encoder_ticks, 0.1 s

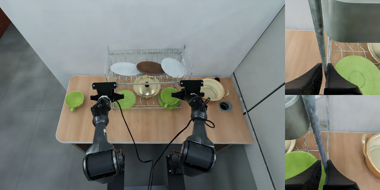R joints -19 75 -41 45 20 -55, 351 -201 159, 76 4 -65, 4 -100 -2, 10. L joints 11 70 -37 -28 17 33, 331 200 155, 74 2 -67, 5 -100 3, 10. Camera -141 29 936, 51 -1 -86, 1 -100 1
1828,2898,1580,2564,2278,1423,10,2177,2844,1631,1729,2238,2420,10

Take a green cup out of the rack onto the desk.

1828,2897,1582,2564,2266,1423,9,2172,2838,1632,1720,2233,2441,9
